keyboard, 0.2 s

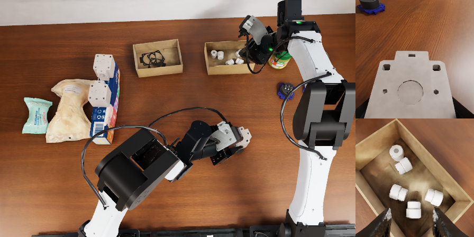R 208 807 551, -48 80 36, 60 0 80, 37. L 164 864 268, 84 43 32, 36 -1 -93, 54. Camera 900, -1 93 36, 100 1 0

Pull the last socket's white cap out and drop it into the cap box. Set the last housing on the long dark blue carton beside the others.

L> x14
